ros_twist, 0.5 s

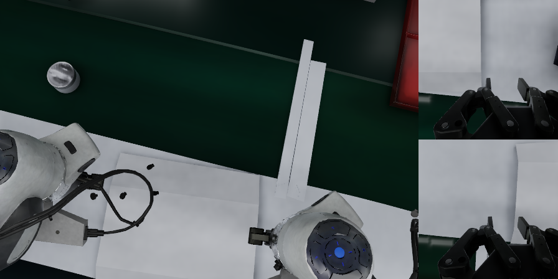R 354 -151 119, 1 -1 -100, -11 99 -1, 48. L 366 250 108, 3 1 -100, -12 99 0, 50. Camera 346 -15 898, 20 5 -98, 24 -97 0

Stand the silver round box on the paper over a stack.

right_twist: {linear: {x: 0.016, y: -0.064, z: 0.041}, angular: {x: 0.01, y: 0.00, z: 0.00}}
right_gripper: {position: 0.060}
left_twist: {linear: {x: 0.122, y: 0.080, z: -0.011}, angular: {x: 0.00, y: 0.00, z: 0.02}}
left_gripper: {position: 0.064}
